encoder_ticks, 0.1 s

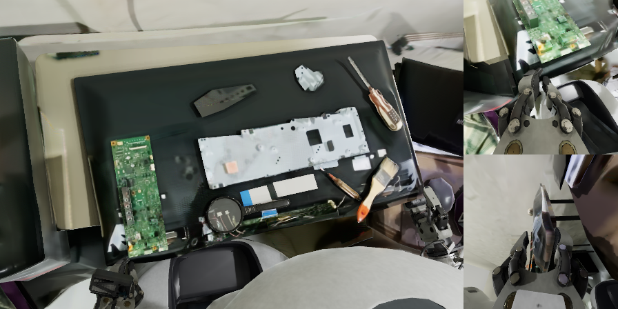R joints -111 -86 137 -62 29 -42 69, 185 -442 23, 99 10 -6, -6 -2 -100, 50. L joints 144 -81 -92 -100 96 -13 25, 125 237 7, 81 -29 -52, -33 -94 0, 0. Camera 177 179 911, 16 -20 -97, -14 -97 18
779,1073,3606,1345,2381,1566,2831,50,3682,1131,1001,914,3139,1897,2327,0

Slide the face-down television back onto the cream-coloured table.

791,1095,3618,1366,2403,1560,2841,11,3683,1130,1001,914,3140,1898,2328,0
